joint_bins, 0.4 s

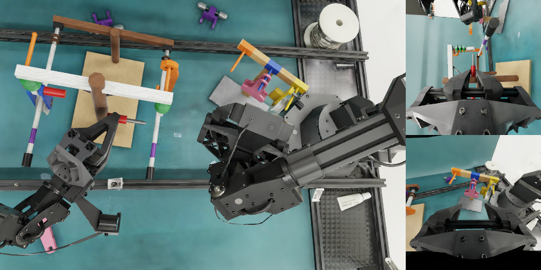R joints 26 9 27 -32 105 142, 6 -238 146, 77 -40 -50, -39 -91 13, 67. L joints -30 22 22 92 81 -46, -22 11 171, 78 -61 -10, -10 3 -99, 12. Camera -171 -3 758, 22 -22 -95, -3 -97 22

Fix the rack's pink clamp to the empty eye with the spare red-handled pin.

111 125 116 131 134 154 216 127 128 128 128 128 128 0
